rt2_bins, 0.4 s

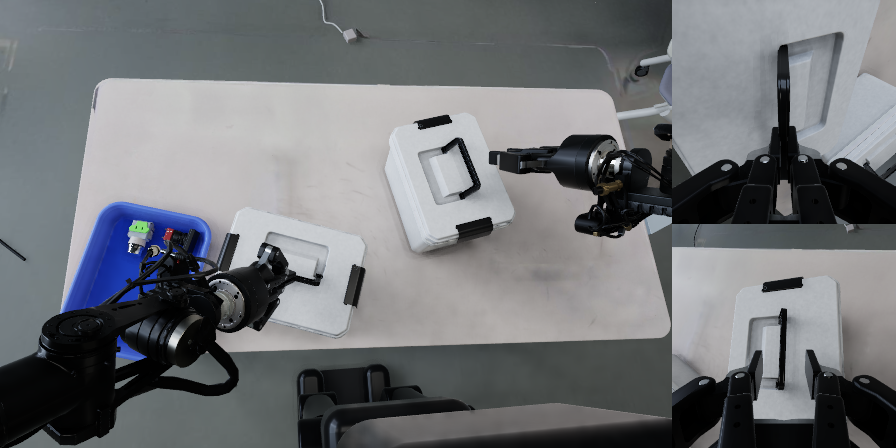R 458 -134 248, 44 41 -80, 29 -91 -30, 39. L 267 215 183, 36 -44 -82, 85 -21 49, 7. Camera 144 194 865, 30 -8 -95, 0 -100 8

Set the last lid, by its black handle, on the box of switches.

0 126 86 121 126 139 126 140 128 128 128 128 128 128 255
